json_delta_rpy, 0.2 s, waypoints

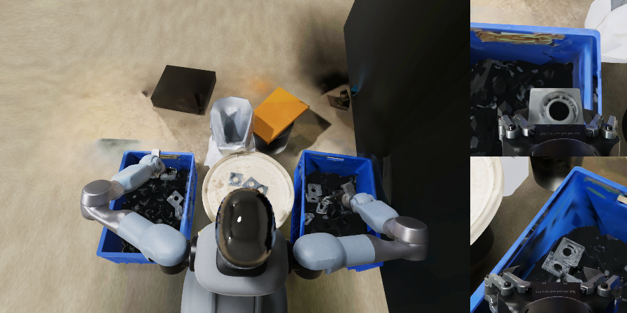R 421 -502 69, 45 21 -86, 42 -91 0, 97. L 519 409 70, 29 -6 -96, 2 -100 7, 81. Camera -129 30 1471, 48 0 -87, 3 -100 2

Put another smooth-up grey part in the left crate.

{"right": {"position": {"x": 0.3, "y": 0.0, "z": 0.3}, "rotation": {"roll": 0.0, "pitch": 0.0, "yaw": -0.1}}, "left": {"position": {"x": -0.1, "y": -0.7, "z": -0.6}, "rotation": {"roll": 0.0, "pitch": 0.1, "yaw": 0.0}, "grip": 0.44}}
